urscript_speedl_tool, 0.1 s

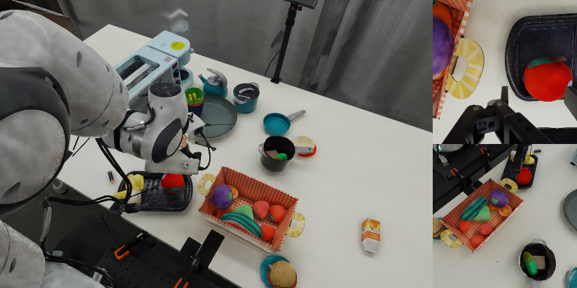R -116 735 443, -2 100 -2, -100 -2 7, 66. Camera 871, 0 80 60, 100 0 0

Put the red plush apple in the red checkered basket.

speedl(in_tool([-0.015, 0.056, 0.007, 0.00, -0.01, -0.08]), a=5)
rq_move(66)
